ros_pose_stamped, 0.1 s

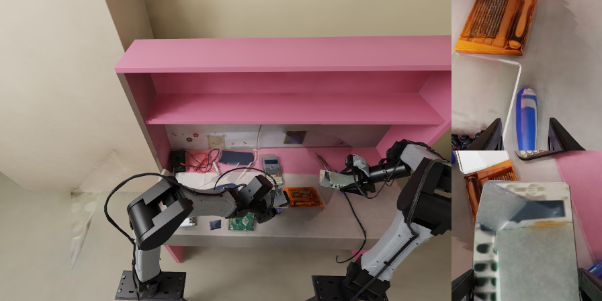R 336 -365 110, 20 67 -72, 96 -27 1, 72. L 248 -98 58, 26 -64 -72, -95 -29 -9, 35. Camera -118 50 801, 66 4 -75, 3 -100 -2
right_pose: {position: {x: 0.3361, y: -0.3650, z: 0.1096}, orientation: {x: -0.737, y: -0.563, z: -0.302, w: 0.221}}
right_gripper: {position: 0.0716}
left_pose: {position: {x: 0.2483, y: -0.0979, z: 0.0584}, orientation: {x: 0.735, y: -0.567, z: 0.323, w: 0.187}}
left_gripper: {position: 0.0349}

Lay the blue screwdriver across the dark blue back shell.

right_gripper: {position: 0.0678}
left_pose: {position: {x: 0.2427, y: -0.0831, z: 0.0149}, orientation: {x: 0.752, y: -0.569, z: 0.288, w: 0.165}}
left_gripper: {position: 0.0359}
